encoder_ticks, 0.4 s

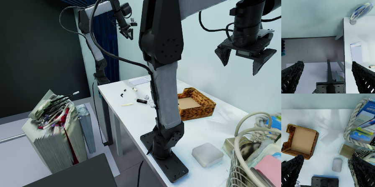R joints -9 78 96 -84 -7 -9, 278 -420 292, 41 6 -91, 4 -100 -5, 94. L joints 5 74 91 -82 4 7, 265 416 289, 43 -3 -90, -5 -100 1, 94. Camera -223 -653 437, 42 77 -48, 88 -48 0
1951,2934,3139,1093,1973,1945,94,2108,2886,3089,1113,2095,2124,94

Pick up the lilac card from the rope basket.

2067,2938,3073,1131,1885,2085,88,1952,2813,2968,1180,2001,1952,94
